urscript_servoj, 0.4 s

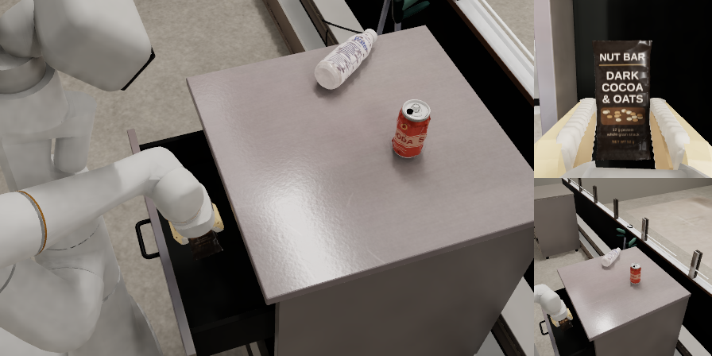R joints -15 -24 55 134 29 44 -63, 253 -43 -104, 17 25 -95, 99 -6 16, 56. Camera 111 -797 1018, 22 58 -78, 93 -36 0
servoj([-0.2595, -0.4254, 0.9614, 2.3421, 0.5016, 0.7709, -1.1076])
rq_move(170)

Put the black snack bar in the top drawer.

servoj([-0.2493, -0.3870, 0.9967, 2.3935, 0.4963, 0.6890, -1.0877])
rq_move(187)
